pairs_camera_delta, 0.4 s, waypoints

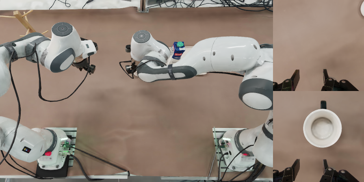R 7 -104 1007, -5 34 94, 99 -13 10, 50. L -277 -109 919, -5 30 95, 94 34 -6, 50. Camera 1052, -1 -32 -95

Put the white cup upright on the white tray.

R: position x=+49 y=-66 z=+29 rotation rx=+0.3 ry=+0.7 rz=+1.6 grip=+1 | L: position x=+0 y=+0 z=+0 rotation rx=-0.2 ry=+0.1 rz=+0.0 grip=+1
